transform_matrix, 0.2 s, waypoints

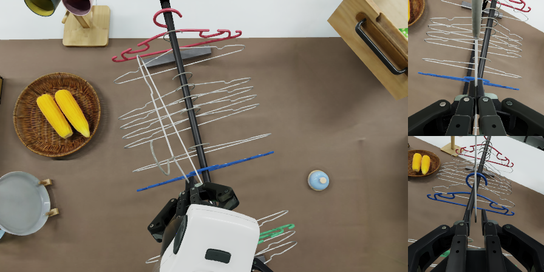R 337 -45 370, 79 24 -56, 40 -90 18, 20. L 456 23 448, 50 6 -86, 40 -90 17, 3. Camera 467 2 874, 16 0 -99, -2 -100 0
right matrix: 0.467 0.396 0.791 0.337 0.364 -0.901 0.237 -0.045 0.806 0.177 -0.565 0.370; gripper: 0.020
left matrix: 0.766 0.400 0.503 0.456 0.432 -0.900 0.058 0.023 0.476 0.173 -0.862 0.448; gripper: 0.003

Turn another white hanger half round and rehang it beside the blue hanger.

right matrix: 0.462 0.403 0.790 0.335 0.368 -0.898 0.243 -0.044 0.807 0.178 -0.562 0.371
left gripper: 0.000
